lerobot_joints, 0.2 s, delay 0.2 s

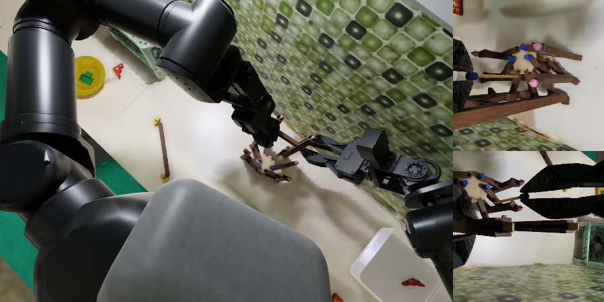R joints 96 -121 -88 -116 -50 26 45, 384 -41 220, -9 70 -71, 99 13 0, 16. L joints 98 125 105 -133 -96 -66 6, 330 30 238, 7 -53 -84, 99 15 -1, 9. Camera 160 37 851, 11 10 -99, 67 -74 0
{"right_j1.pos": 96.4, "right_j2.pos": -121.2, "right_j3.pos": -87.9, "right_j4.pos": -115.9, "right_j5.pos": -50.1, "right_j6.pos": 25.5, "right_j7.pos": 44.9, "right_grip.pos": 17, "left_j1.pos": 97.5, "left_j2.pos": 125.4, "left_j3.pos": 105.1, "left_j4.pos": -132.9, "left_j5.pos": -96.3, "left_j6.pos": -65.7, "left_j7.pos": 5.9, "left_grip.pos": 9}

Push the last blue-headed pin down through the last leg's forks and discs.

{"right_j1.pos": 96.4, "right_j2.pos": -121.2, "right_j3.pos": -87.9, "right_j4.pos": -115.9, "right_j5.pos": -50.0, "right_j6.pos": 25.5, "right_j7.pos": 44.9, "right_grip.pos": 0, "left_j1.pos": 98.0, "left_j2.pos": 132.6, "left_j3.pos": 104.6, "left_j4.pos": -132.5, "left_j5.pos": -85.8, "left_j6.pos": -68.3, "left_j7.pos": -6.9, "left_grip.pos": 0}
